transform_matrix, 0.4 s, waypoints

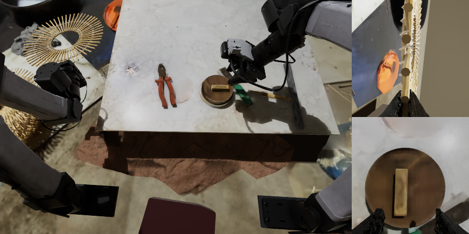R 382 -125 248, -2 52 -86, 100 1 -2, 46. L 440 441 214, 87 43 -24, 21 11 97, 6. Camera 59 16 703, 36 5 -93, 6 -100 -3
right matrix: -0.001 1.000 -0.023 0.382 0.856 0.012 0.516 -0.125 0.516 -0.019 -0.856 0.248; gripper: 0.046
left matrix: -0.447 0.210 0.870 0.440 0.894 0.113 0.433 0.441 -0.008 0.971 -0.238 0.214; gripper: 0.006

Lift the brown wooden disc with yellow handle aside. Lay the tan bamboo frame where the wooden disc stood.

right matrix: -0.008 1.000 -0.007 0.377 0.854 0.011 0.521 -0.129 0.521 -0.002 -0.854 0.261; gripper: 0.047
left matrix: -0.453 0.110 0.884 0.439 0.891 0.058 0.450 0.443 -0.002 0.992 -0.124 0.254; gripper: 0.000
